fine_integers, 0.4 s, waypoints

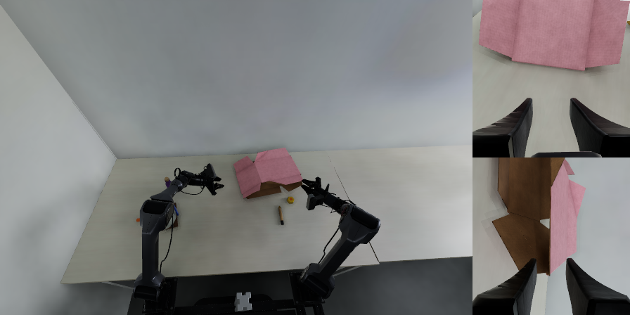R 444 -392 121, 80 52 -32, 32 7 94, 30. L 489 64 81, 25 -73 -64, -94 -33 1, 40. Camera -76 10 987, 64 -4 -77, -4 -100 2
44350,-39165,12108,11632,18768,14409,3033,48862,6412,8055,20161,-14210,9389,3983

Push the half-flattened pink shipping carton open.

44351,-39167,12109,11608,18783,14397,3052,51702,1523,5542,18679,-14806,9625,4010
